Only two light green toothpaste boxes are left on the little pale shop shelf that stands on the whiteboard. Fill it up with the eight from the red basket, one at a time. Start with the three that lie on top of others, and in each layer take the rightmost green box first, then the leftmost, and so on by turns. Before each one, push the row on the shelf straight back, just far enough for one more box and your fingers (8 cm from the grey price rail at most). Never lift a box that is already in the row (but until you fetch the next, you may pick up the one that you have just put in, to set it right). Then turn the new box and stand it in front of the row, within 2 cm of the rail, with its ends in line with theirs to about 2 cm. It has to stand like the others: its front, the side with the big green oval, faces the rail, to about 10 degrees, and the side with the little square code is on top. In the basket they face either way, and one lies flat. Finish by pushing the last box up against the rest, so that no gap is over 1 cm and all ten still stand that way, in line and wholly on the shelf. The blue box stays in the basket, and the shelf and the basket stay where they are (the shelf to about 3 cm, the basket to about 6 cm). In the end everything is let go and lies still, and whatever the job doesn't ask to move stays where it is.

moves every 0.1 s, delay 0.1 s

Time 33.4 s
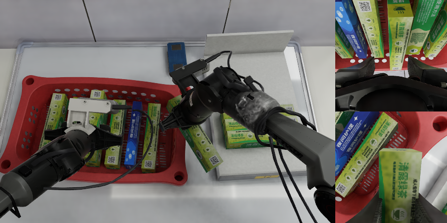C564 R507680329480596518584507554026 L452683327501583556400496508054

R528508474499476497490 L492507520497500496500
R528508473498476497490 L499504512499501497500
R529509471498477497490 L503501506500500497500
R529510470497477496490 L504500505
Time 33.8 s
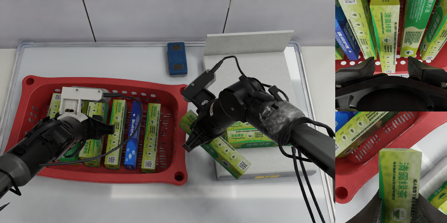C564 R517681321479597512567505574026 L448686332502586552400498508054

R531512468497477496490 L504500506
R532513468496477496490 L504500505
R533514471497477496490 L503500504
R533514474497477496490 L502500503
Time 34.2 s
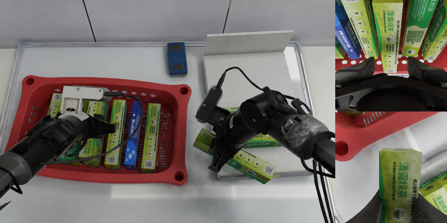C564 R526683312480598506546504589026 L449686333504585552400499508054

R533514481498476496490
R532514487499476496490
R521511492499483498490
R519511496499485498490
